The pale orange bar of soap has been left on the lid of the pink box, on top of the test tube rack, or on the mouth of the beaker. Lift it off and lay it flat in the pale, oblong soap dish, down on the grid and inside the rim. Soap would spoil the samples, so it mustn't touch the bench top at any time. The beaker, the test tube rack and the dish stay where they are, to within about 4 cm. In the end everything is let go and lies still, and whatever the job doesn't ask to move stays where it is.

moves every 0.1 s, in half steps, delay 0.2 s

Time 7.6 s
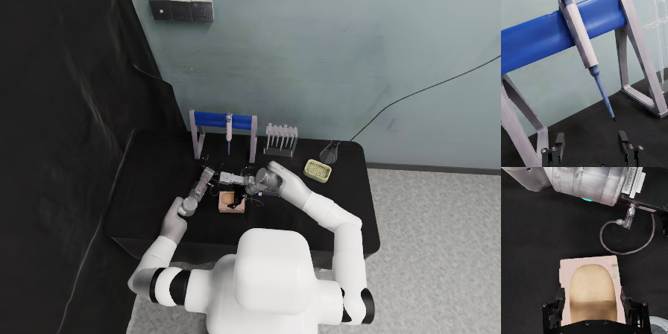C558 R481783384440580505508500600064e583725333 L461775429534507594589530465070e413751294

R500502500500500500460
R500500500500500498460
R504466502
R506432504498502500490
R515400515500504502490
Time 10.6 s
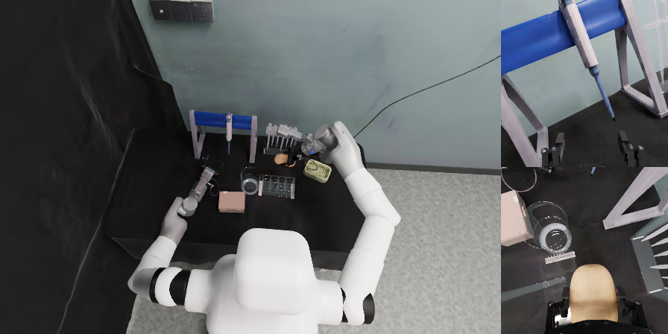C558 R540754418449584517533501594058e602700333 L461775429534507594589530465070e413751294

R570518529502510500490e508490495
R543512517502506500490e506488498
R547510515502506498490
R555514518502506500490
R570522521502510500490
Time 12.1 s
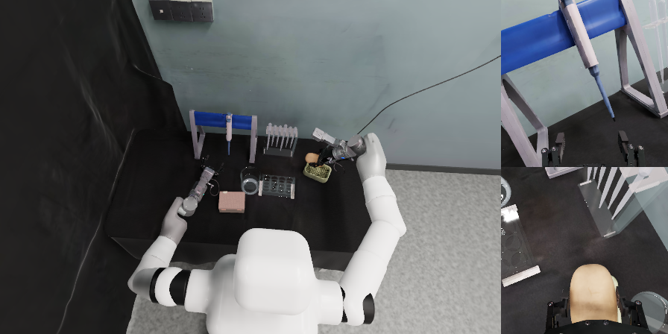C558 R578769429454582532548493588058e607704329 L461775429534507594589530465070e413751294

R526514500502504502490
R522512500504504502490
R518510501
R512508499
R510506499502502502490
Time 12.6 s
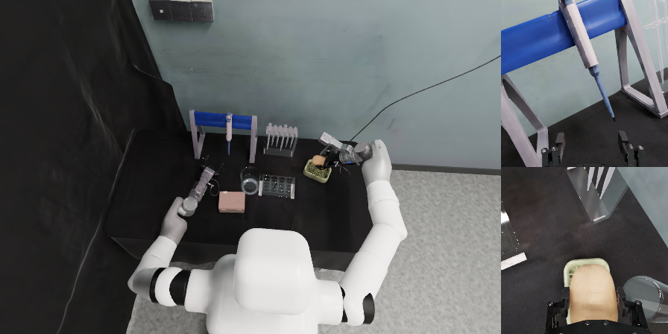C558 R586774429454581536551490586058e609706327 L461775429534507594589530465070e413751294

R508506499
R512506499502502500490
R510504501
R506500502
hold
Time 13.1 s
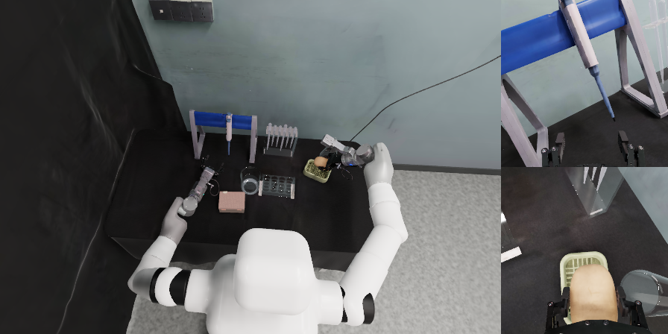C558 R589776429455581538552489585058e609707326 L461775429534507594589530465070e413751294

hold
hold
R490518505500498502490
R485534511500496502490
R484532505
R490526505500498500490
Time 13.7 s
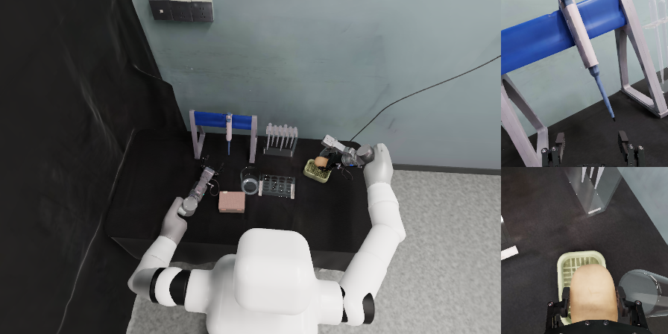C558 R589778430454580538551489585058e607708327 L461775429534507594589530465070e413751294

R496528504
R494530502498498500490
R496524500
R498514502
R500514500
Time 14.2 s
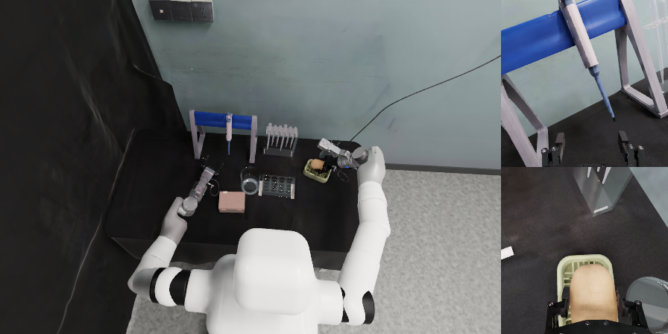C558 R586786431453580537549489587058e598712332 L461775429534507594589530465070e413751294

R500516500500498500490
R498518500
R498516500e473508510
R500512500
R500506500
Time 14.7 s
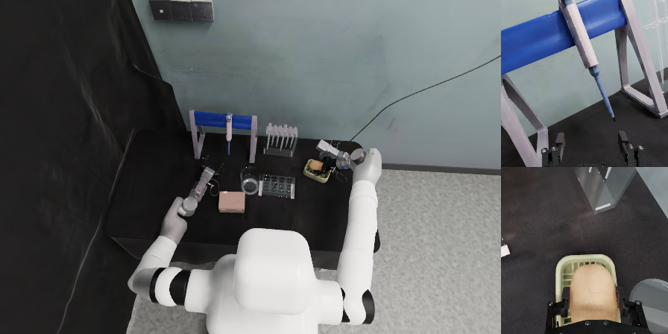C558 R586789431453580536548489587058e591713335 L461775429534507594589530465070e413751294

hold
hold
hold
R500500500500500500514
R500500500500500500508
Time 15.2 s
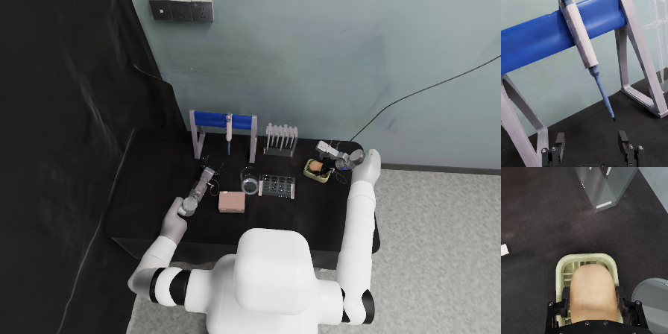C558 R586790431453580537549489587058e590714335 L461775429534507594589530465070e413751294

R500500500500500500505
hold
hold
hold
R504476498
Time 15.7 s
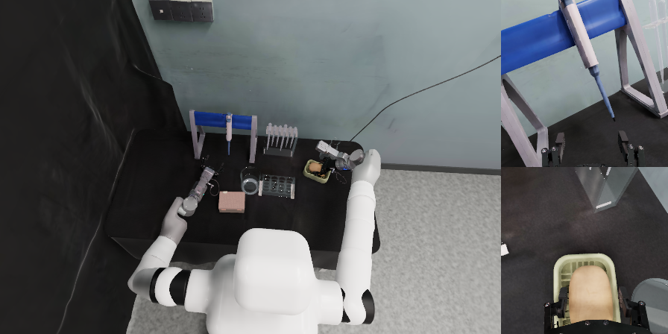C558 R586790431453580537549489587065e592713335 L461775429534507594589530465070e413751294

R506452496
R521426488502502500506e622464445
R532416474502498500506e608460442
R540420471
R538432471
R525462482
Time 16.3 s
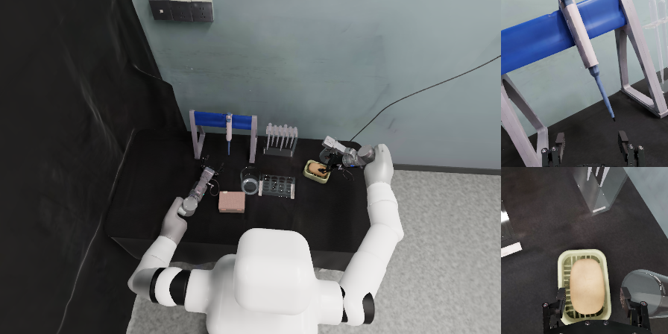C558 R591774427453580536548489587070e609707327 L461775429534507594589530465070e413751294

R508486495
hold
hold
hold
hold
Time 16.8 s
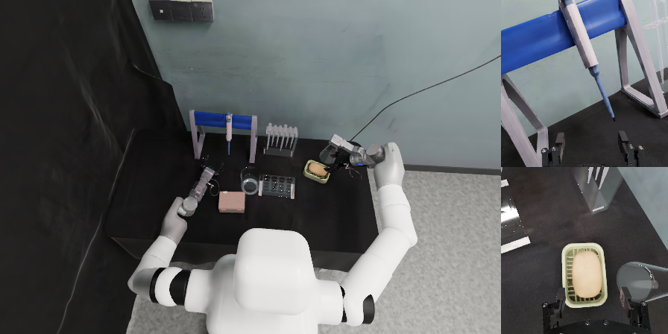C558 R594770424453580536548489587070e614704323 L461775429534507594589530465070e413751294

hold
hold
hold
hold
hold
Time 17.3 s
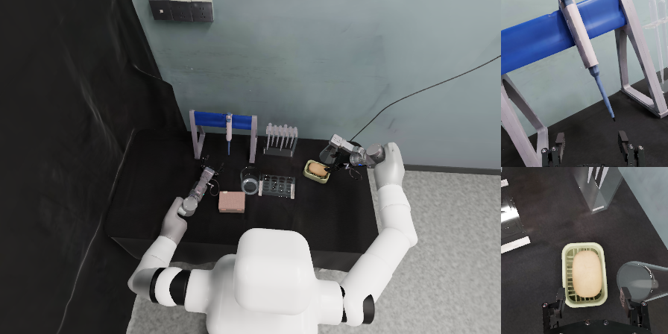C558 R594770424453580536548489587070e614704323 L461775429534507594589530465070e413751294

hold
hold
hold
hold
hold
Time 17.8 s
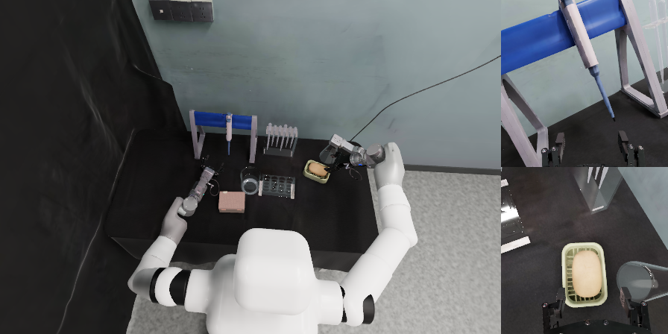C558 R594770424453580536548489587070e614704323 L461775429534507594589530465070e413751294

done
